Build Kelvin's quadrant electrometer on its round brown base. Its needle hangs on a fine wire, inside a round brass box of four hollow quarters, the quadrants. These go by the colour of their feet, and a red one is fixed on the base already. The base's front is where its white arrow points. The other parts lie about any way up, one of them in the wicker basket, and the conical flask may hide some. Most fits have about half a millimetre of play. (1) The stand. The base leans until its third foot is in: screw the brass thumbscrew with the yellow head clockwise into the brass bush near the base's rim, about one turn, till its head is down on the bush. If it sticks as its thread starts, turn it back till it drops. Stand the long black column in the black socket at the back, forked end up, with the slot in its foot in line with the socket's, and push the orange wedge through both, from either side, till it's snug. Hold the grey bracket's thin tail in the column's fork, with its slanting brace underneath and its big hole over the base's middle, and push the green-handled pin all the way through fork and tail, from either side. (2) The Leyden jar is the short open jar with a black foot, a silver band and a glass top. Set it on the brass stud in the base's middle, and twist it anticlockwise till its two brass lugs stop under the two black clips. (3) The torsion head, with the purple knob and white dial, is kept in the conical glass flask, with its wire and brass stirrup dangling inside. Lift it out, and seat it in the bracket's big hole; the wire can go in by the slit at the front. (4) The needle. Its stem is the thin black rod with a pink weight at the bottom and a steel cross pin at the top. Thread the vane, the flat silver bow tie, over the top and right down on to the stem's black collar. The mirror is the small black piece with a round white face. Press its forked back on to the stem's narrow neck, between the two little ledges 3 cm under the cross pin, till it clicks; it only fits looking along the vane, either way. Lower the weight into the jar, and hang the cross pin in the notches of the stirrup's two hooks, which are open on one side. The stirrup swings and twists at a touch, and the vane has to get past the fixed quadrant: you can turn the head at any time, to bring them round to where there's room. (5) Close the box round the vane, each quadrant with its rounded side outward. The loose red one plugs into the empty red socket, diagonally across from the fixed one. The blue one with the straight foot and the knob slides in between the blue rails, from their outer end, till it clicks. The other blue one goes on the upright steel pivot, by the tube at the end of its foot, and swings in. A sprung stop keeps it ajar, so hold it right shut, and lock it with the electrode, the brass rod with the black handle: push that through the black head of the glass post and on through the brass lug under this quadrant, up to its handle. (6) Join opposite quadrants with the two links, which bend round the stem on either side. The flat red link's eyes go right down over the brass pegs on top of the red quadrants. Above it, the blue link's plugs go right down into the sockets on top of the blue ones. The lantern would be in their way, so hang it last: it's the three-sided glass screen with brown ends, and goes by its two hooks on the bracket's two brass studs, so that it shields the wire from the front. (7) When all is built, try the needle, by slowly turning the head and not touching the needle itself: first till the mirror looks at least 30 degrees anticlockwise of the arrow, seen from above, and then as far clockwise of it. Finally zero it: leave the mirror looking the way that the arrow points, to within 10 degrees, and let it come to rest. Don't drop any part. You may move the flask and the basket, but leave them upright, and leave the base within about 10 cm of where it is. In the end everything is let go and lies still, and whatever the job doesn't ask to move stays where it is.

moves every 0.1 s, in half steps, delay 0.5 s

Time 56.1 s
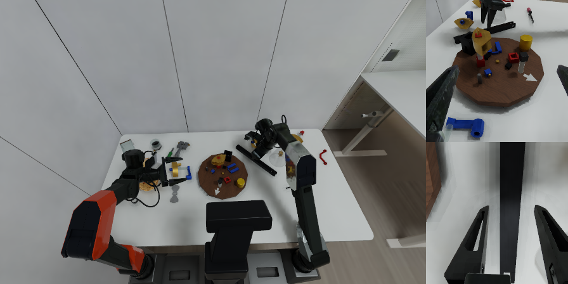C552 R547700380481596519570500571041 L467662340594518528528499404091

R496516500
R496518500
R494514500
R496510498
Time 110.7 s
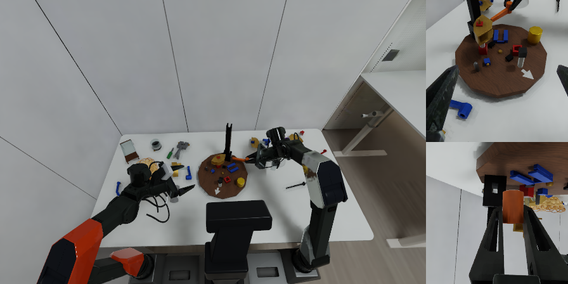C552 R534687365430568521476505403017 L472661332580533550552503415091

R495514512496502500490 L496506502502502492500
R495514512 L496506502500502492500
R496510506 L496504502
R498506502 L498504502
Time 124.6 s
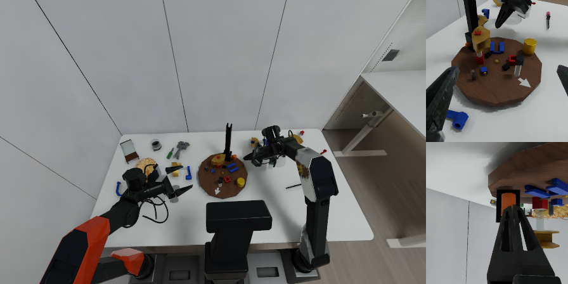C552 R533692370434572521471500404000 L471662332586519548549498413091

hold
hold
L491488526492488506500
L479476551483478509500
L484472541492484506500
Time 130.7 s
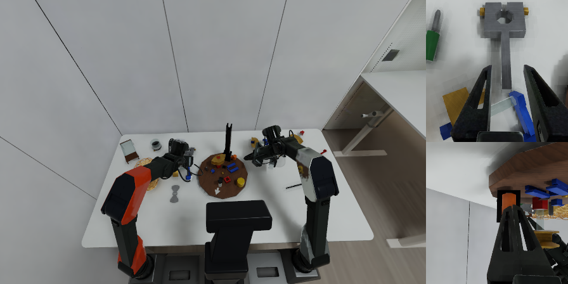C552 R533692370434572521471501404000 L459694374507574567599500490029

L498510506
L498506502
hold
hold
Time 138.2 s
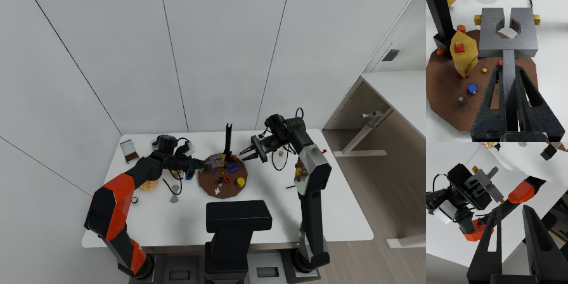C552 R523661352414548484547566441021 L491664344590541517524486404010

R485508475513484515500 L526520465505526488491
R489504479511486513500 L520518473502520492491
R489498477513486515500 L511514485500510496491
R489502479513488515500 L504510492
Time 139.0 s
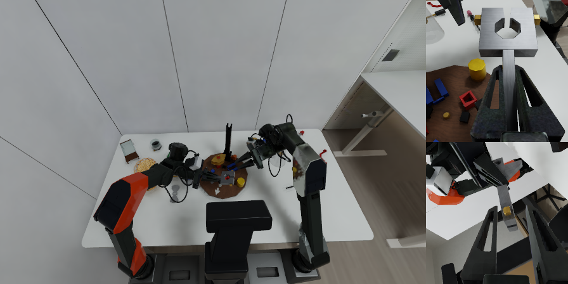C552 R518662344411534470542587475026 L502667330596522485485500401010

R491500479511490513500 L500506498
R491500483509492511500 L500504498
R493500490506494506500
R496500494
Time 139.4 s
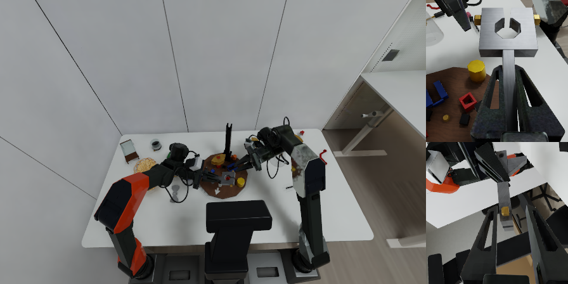C552 R517663341411530466536592483026 L502667330596522485485500401010

R496500496
R496500498
R496500498
R496500498
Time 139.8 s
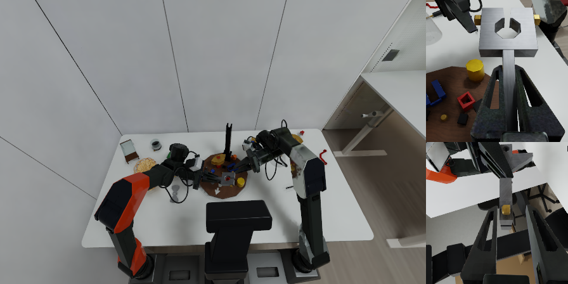C552 R515663339410525464530595492026 L502668330596522484484499401010

hold
hold
hold
hold
R482504493
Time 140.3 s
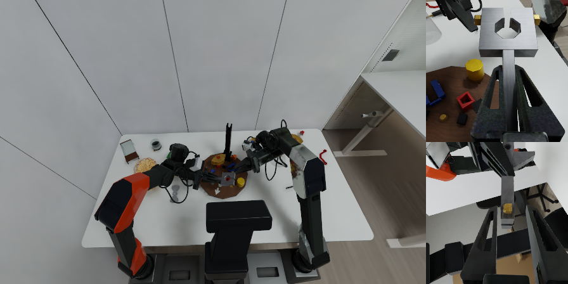C552 R515663338410525463530595493026 L502668330596522484484499401010

R469508488
R475502483
R481494481
R481496485
R481498485502500498500
R487496487
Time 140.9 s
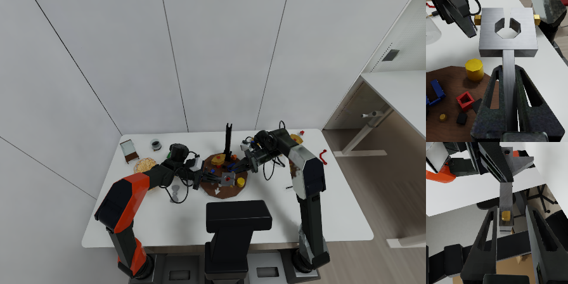C552 R513665339410525464529595492026 L502668330596522484484499401010

R491498489
R490502491
R492502494
R490502493
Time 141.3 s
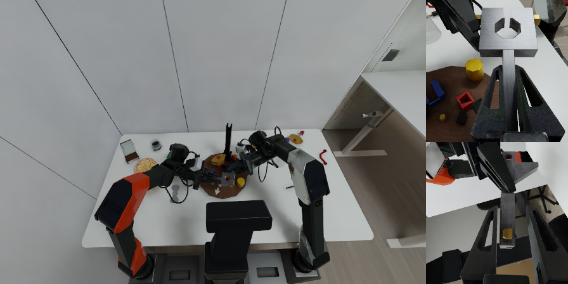C552 R509665337410524463529595493026 L502668330596522484484499401010

R488502493
R492502492
R496500494
hold
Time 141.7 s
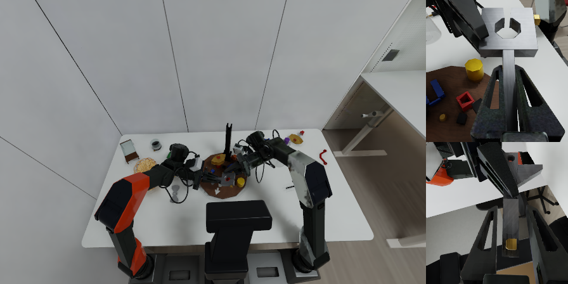C552 R506665335410525463529596494026 L502668330596522484484499401010

R502500498500500498474
R502500498500502498474
R502500500500502498487
R502500500500500500487
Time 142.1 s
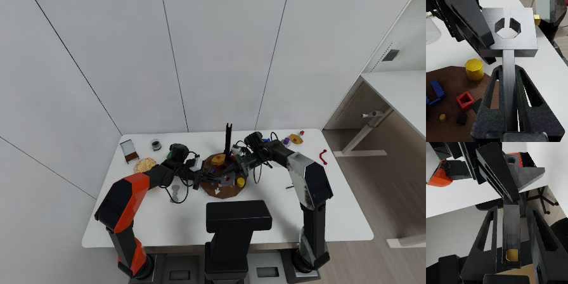C552 R504666334410525463529596494026 L502668330596522484484499401010

R502500502500500500487
hold
hold
hold
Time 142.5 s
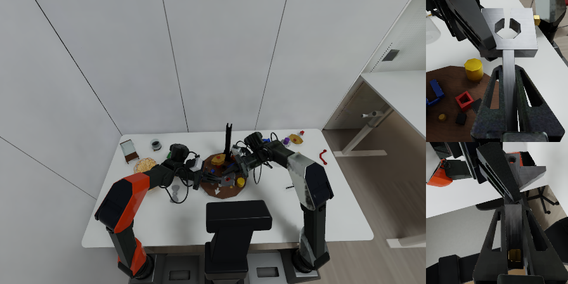C552 R504666334410525463529595494014 L502668329596522484484499401010

hold
L500504500498500502514
L502508498496502502513
L486500501498500502510
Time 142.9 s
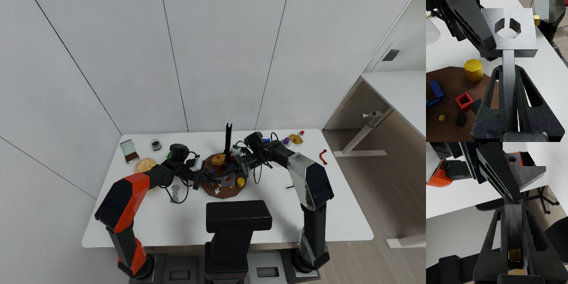C552 R504666334410525463529595494014 L502668329596521484484499401010

L471494508
L475492509
L477490509
L476490505
L476490507
L480490505
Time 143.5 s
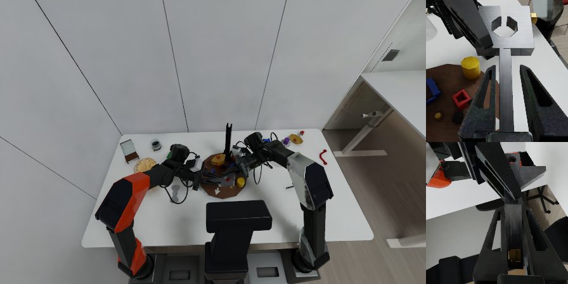C552 R504666334411526463530595493014 L501669329596523483483497402021

L484492503
L484492503
L484492503
L484492505
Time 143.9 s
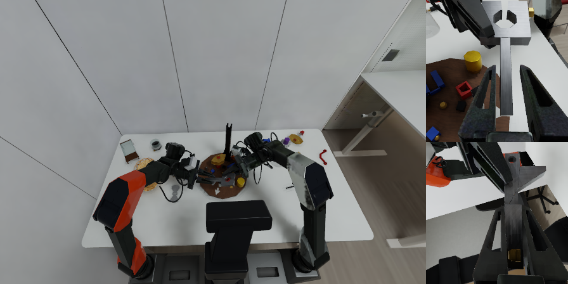C552 R504666334411526463530595493014 L496668330596523483483497401021

L490496503
L496498504
hold
hold
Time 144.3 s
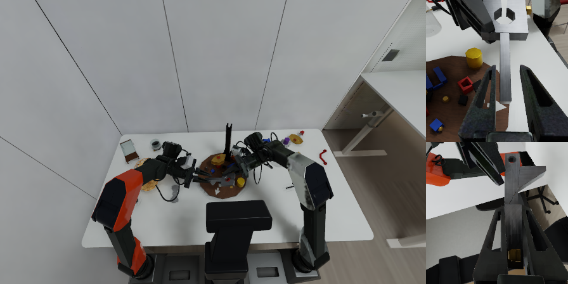C552 R504666334411525463530595493014 L493667331596523483483497401021

hold
R506470492510504501490 L487504511498492504500
R515444487518508501490 L475510523493486512500
R523422481522512501490 L466514526493482516500
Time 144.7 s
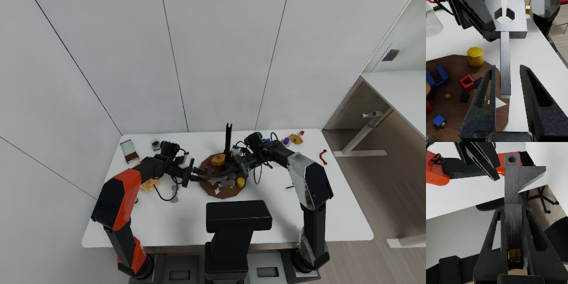C552 R504666334411525463530595493014 L492666331596523483483497401021

R525416477522512501490 L466512528493482516500
R525416475524512501490 L466512526493480516500
R525422475522510501490 L470510526493482514500
R525420477522510501490 L471510524495482514505
R525420479522512501490 L468512526493480514505
R523424479522512501490 L469512524493482514500
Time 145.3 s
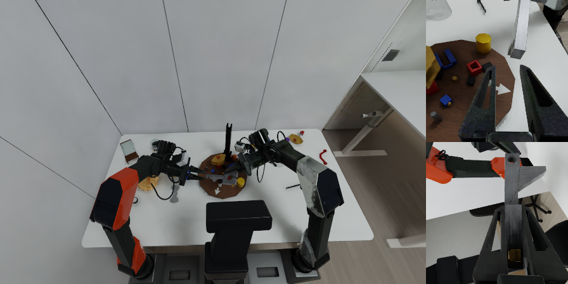C552 R506657333409529471529596502014 L487669335595529491493492401021

R523424477522512501490 L469510524493482514500
R523422477522512501490 L466510526493480514500
R521426479520512501490 L469512524493482512500
R521428479520512501490 L469512524493480512500
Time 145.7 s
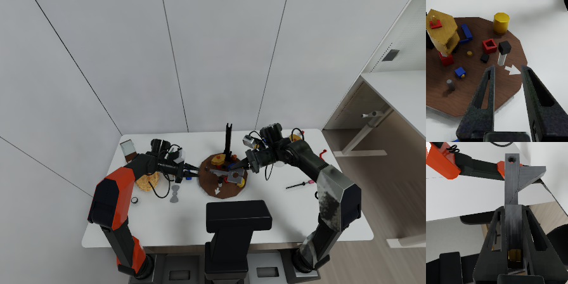C552 R510644329407532481530594514014 L481672340592539501507487401024

R521428479522512501490 L468514526493480514500
R519430479520510501490 L471514524495482514500
R513456483516516495490 L464516528493478514506
R505482490515526491490 L458520534489472517506
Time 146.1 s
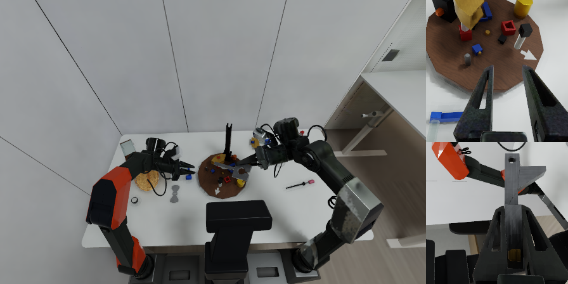C552 R515630326406534493531592525014 L475675345587548511521484404026

R501496490511530491490 L454522537489470517505
R499494482512528495490 L454520537491470518500
R499494480512530499490 L452522537491470518500
R499494480512530503490 L454522535491470516500
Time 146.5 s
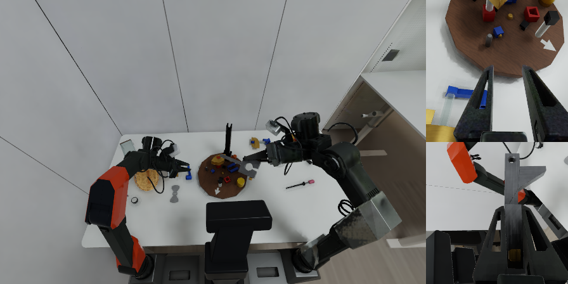C552 R519617323406534506534587535014 L469678350580557520535482408027

R499494478512528509490 L454524535491470516500
R499496478509528513490 L456522538493470516500
R499498478507528514490 L456522538493470516500
R499498478507528516490 L454522537493470516500
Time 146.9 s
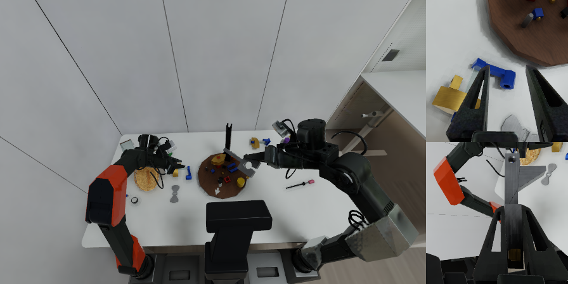C552 R520617325413539531548581533014 L459682358567568531556482419033

R497498480505526520490 L454522537493468516500
R497500480505524522490 L454522535493468516500
R497502484503524522490 L456522536495470516500
R497504484501524522490 L454524535495470516500
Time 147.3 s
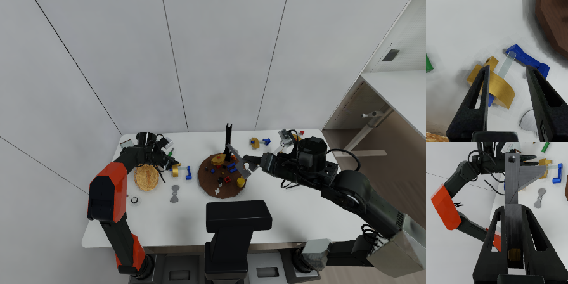C552 R520617324422533554553581526014 L450686365550577540574485435033

R495504486501522524490 L462526534495472514500
R495506488501518522490 L472526530497478510500
R495508490499514516490 L483522523498486506500
R496506492497512514490 L495520518500494502500
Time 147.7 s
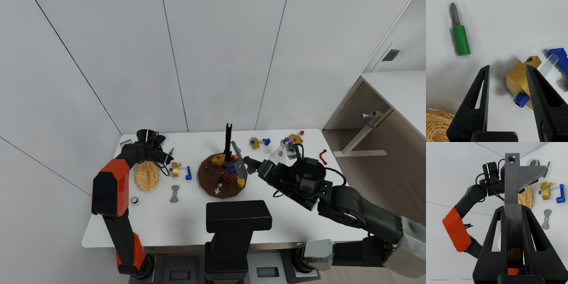C552 R521617323432522569548585520014 L442690371534583545587491451033

R496504494497510514490 L503518514
R494506496497510510490 L505520510
R494508498498508508490 L506520508
R492508498498506508490 L504520508
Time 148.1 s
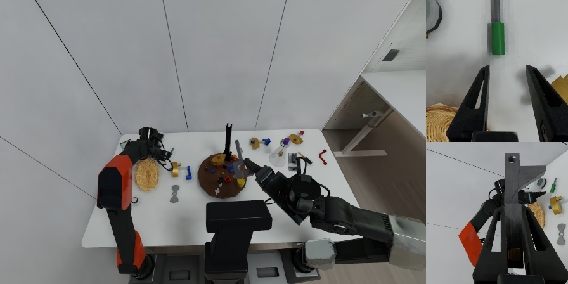C552 R521617322443511582537592514014 L433695378516587547595499470033

R494508498498506508490 L504516506500502502500
R496508498497514516490 L504510502
R496508498497522524490 L504504500
R492512494495524526490
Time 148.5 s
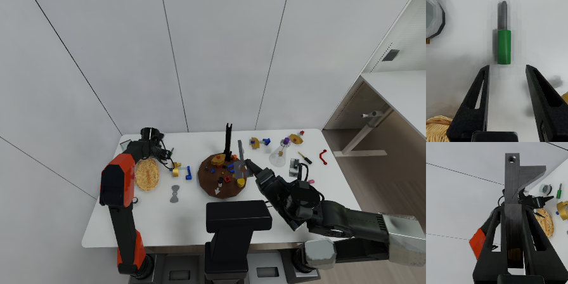C552 R522617321449507585530595511014 L433698381515586548596499472033

R488516493495512514490
R486514493
R492508498
R496504498
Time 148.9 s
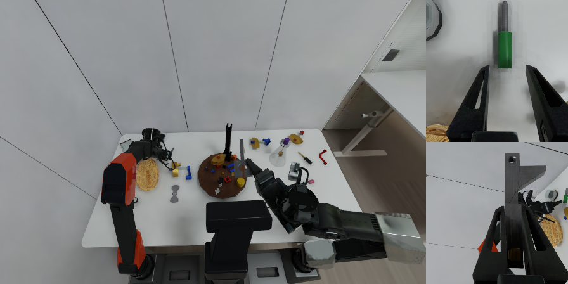C552 R522617322454504589524597509014 L433700382515587548596500472033

R496504498
R496504498
R498504498
hold
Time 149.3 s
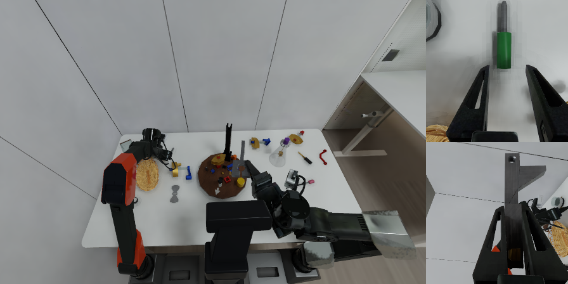C552 R522618321463501593515599505014 L433700382514587548596500471033

hold
hold
hold
hold
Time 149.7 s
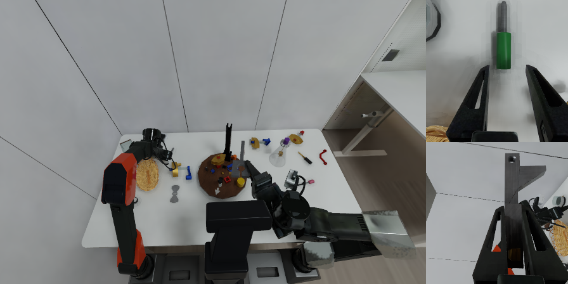C552 R522618321463501593514599505014 L434700382514587548596500471033

hold
L498514506
L495524512
L495528512496498498500
L496522508
L500514508
L504508508
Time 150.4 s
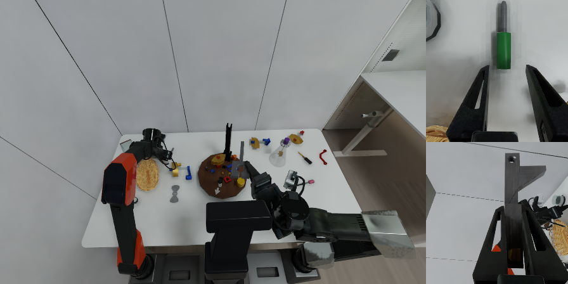C552 R522619321462501593514599504014 L434700382514586548596500471033

L506508506
L502508508
L502510508
L500510508
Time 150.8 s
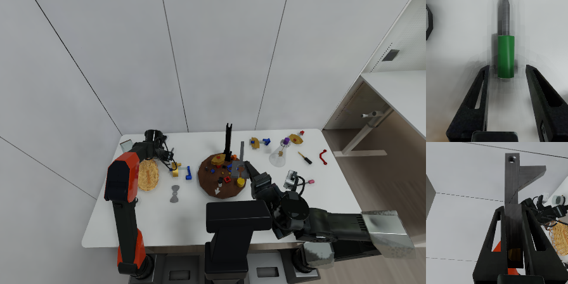C552 R522619321462501593514599504014 L434706384514587546596500471033

L500504504
hold
L500498502500500500468
L500498502502500500468
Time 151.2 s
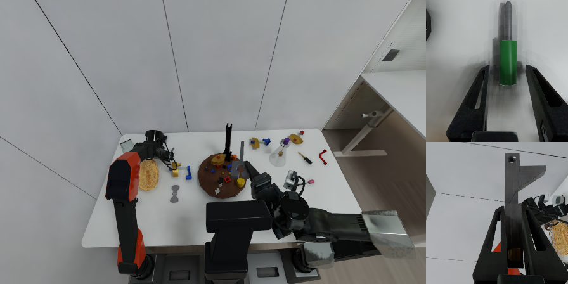C552 R522619321462501593514599504014 L434707385514587547596499472033

L500498500500500500482
L500498500500500500486
L500498500500500500486
L500500500500500500486
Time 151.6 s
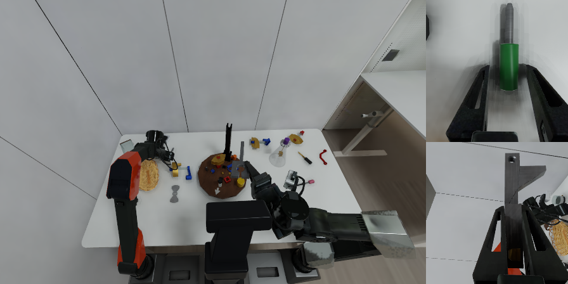C552 R522619321462501593514599504014 L434708386514587547596499472026

hold
hold
hold
hold
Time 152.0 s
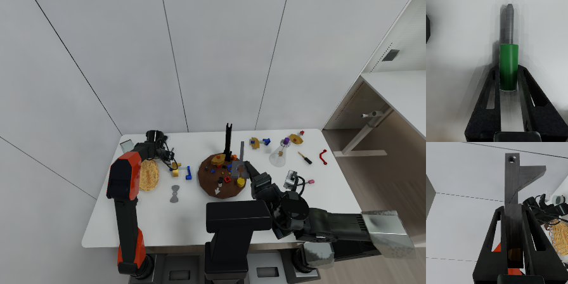C552 R522619321462501593514599504014 L434708386514587547596500472015

L500482500
L500466500
L500456504
L500454504
L500468504
L502484502
L500494500
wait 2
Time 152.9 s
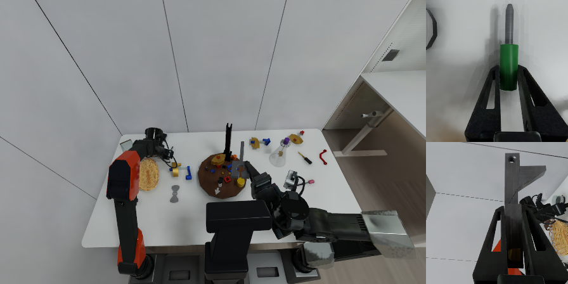C552 R522619321462501593514599504014 L434704385514588546596499472015

L500496500
hold
hold
hold
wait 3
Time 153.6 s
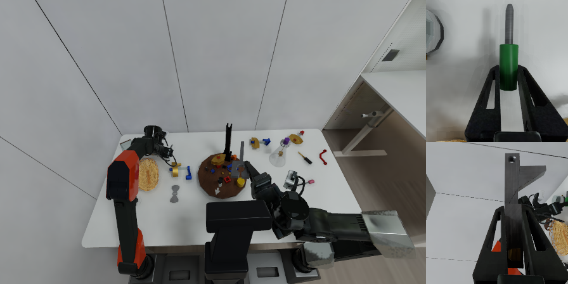C552 R522619321462501593514599504014 L434701386514587547596499472015

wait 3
R501508526500502502490 L514486501512512503490
R501516552498504506490 L526474501522522503490
R506524570498510506490 L534466498526526503490
R508526575498512504490 L532466498526526505490
R500526574498510504490 L532468498526526507490
R496526576498510504490 L532468498526526507490
R486526575498510504490 L532468496528524506490
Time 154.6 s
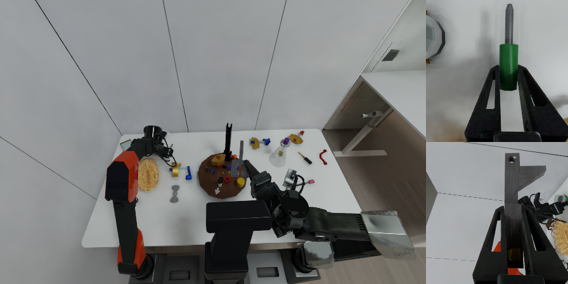C552 R521619323462501592512599504014 L435699386516585551594502467015

R478526573498510504490 L532468498528524506490
R470522570498508504490 L532470496528524508490
R466524570498506502490 L532470498528522510490
R466524570498506504490 L532468496528522510490
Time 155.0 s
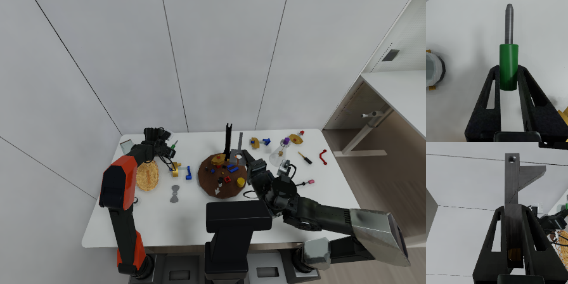C552 R521623335466500594507600503014 L441692387522575562586514452015

R466526570496508504490 L534468498528522510490
R473532555496506502490 L532468498530522510490
R480540541 L532470498530522510490
R491530524 L532470498530520510490
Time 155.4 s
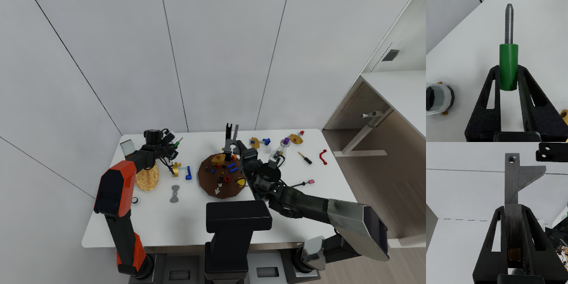C552 R517626347470499596503600501014 L447685387530563572576529442015

R497516512 L532468498530518510490
R502502504 L532468496530518510490
R502496502 L532468496530518510490
R502496502 L532472498529518512490
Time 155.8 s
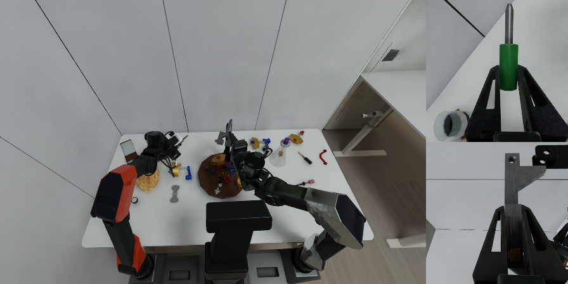C552 R513629357474500597500600500014 L453679386536552577566545439015

R502496502 L534472498531516512490
R502496502 L532472498532516510490
R502496502 L534474498532516510490
L532476500531514512490
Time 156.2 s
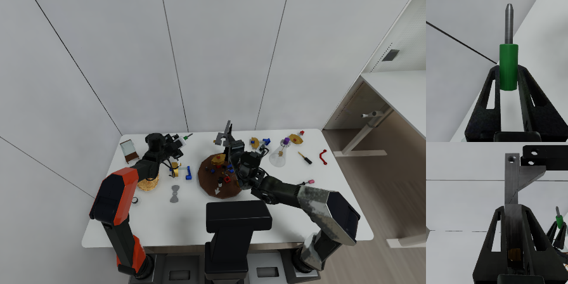C552 R511633359474501597501600499014 L460671386545536582552564444015

L534478500529514512490
L532478500531512512490
L532476500533510510490
L532478500532510510490
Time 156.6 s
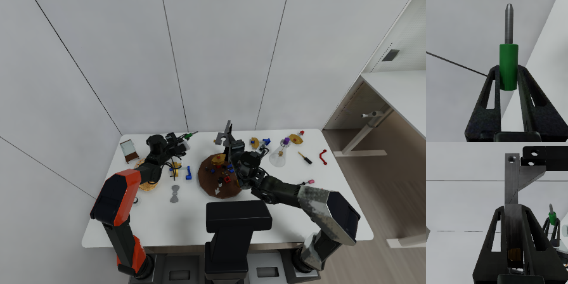C552 R511633360474501597501600499014 L465665386551523583542578453015

L534476500531512512490
L534474500533510512490
L534472502533508510490
L534472500534508508490
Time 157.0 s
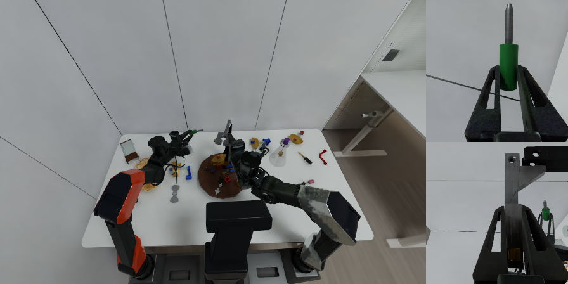C552 R511633360474501597500600499014 L472657386558505582530591473015

L532472500536506508490
L520486501522504505490
L520488503518504505490
L520484501522504505490
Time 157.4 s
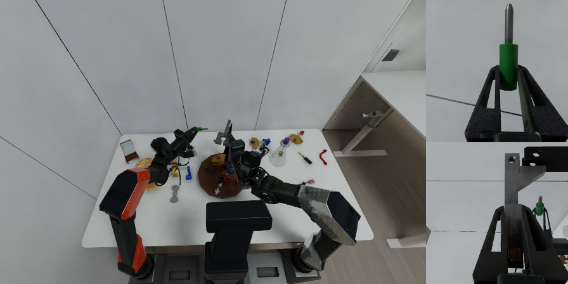C552 R511633360474501597500600499014 L478651385563491577521598494015

L522482501522504505490
L514494503512502503490
L512494503510500503490
L512492501512500503490
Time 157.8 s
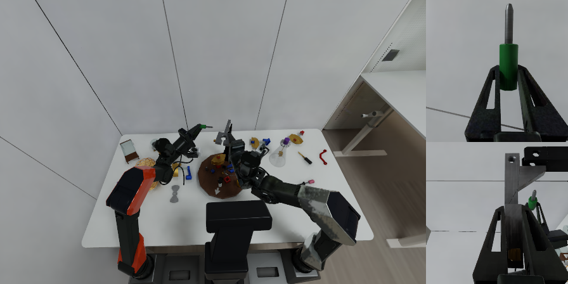C552 R511633360474501597500600499014 L483646385567480572516598512015

L514490501514502503490
L512492501514502503490
L512494501512502503490
L512496501510502503490
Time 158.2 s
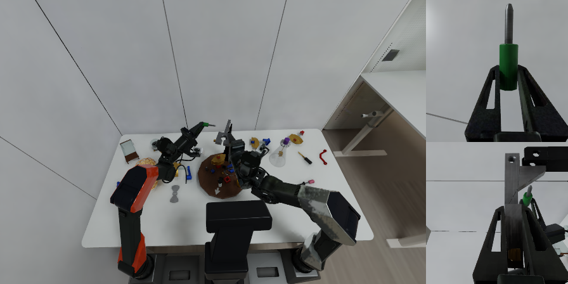C552 R511633360474501597500600499014 L486643385568474568514596524015

L508498502506500502490
L504502502
hold
L502504502
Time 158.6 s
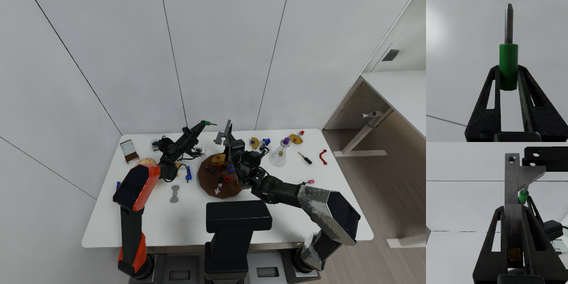C552 R511633360474501597500600499014 L488641384569469565512594532015

L504504500
L504504502
L502502500
hold
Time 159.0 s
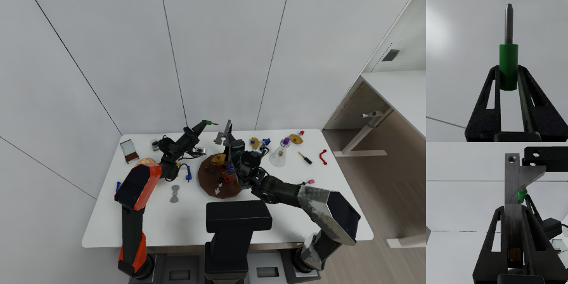C552 R511633360474501597500600499014 L489640384570467564511593535015

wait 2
R502502500498502492490
R504502500497502484490
R504498500495502482490
R504494500495502480490
R504496500499500488490
R502502498
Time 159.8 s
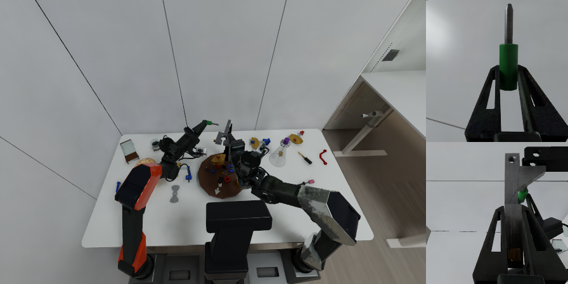C552 R511633360474501597501600499014 L489640384570468564511593535015

R502510500
R502512500
R498510500
R492508502
